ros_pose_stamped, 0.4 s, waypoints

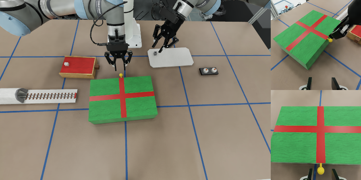R 425 -28 165, 42 3 -91, 6 -100 0, 44. L 348 172 232, 36 -44 -82, -77 -63 0, 44. Camera 804 7 707, -41 7 -91, 6 100 5
right_pose: {position: {x: 0.4250, y: -0.0277, z: 0.1645}, orientation: {x: -0.976, y: -0.031, z: -0.217, w: 0.006}}
right_gripper: {position: 0.0437}
left_pose: {position: {x: 0.3482, y: 0.1725, z: 0.2318}, orientation: {x: 0.863, y: -0.409, z: 0.269, w: 0.128}}
left_gripper: {position: 0.0439}

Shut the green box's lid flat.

right_pose: {position: {x: 0.4187, y: -0.0286, z: 0.2209}, orientation: {x: -0.976, y: -0.031, z: -0.217, w: 0.008}}
right_gripper: {position: 0.0438}
left_pose: {position: {x: 0.3482, y: 0.1724, z: 0.2317}, orientation: {x: 0.862, y: -0.410, z: 0.269, w: 0.128}}
left_gripper: {position: 0.0440}
